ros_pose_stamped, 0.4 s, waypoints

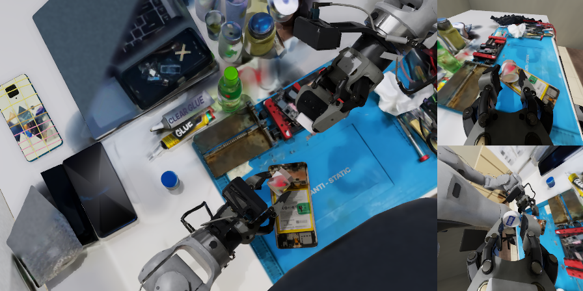R 321 -169 240, -29 89 -35, 70 -5 -71, 36. L 275 -103 57, 25 -95 -21, -96 -26 2, 35. Camera 214 47 953, 19 -11 -98, -49 -87 0
right_pose: {position: {x: 0.3210, y: -0.1689, z: 0.2396}, orientation: {x: -0.717, y: -0.402, z: -0.113, w: 0.559}}
right_gripper: {position: 0.0359}
left_pose: {position: {x: 0.2752, y: -0.1027, z: 0.0571}, orientation: {x: 0.621, y: -0.467, z: 0.495, w: 0.389}}
left_gripper: {position: 0.0352}

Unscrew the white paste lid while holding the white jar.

right_pose: {position: {x: 0.3283, y: -0.1840, z: 0.2360}, orientation: {x: -0.729, y: -0.366, z: -0.108, w: 0.568}}
right_gripper: {position: 0.0000}
left_pose: {position: {x: 0.2741, y: -0.1037, z: 0.0574}, orientation: {x: 0.620, y: -0.469, z: 0.494, w: 0.389}}
left_gripper: {position: 0.0000}
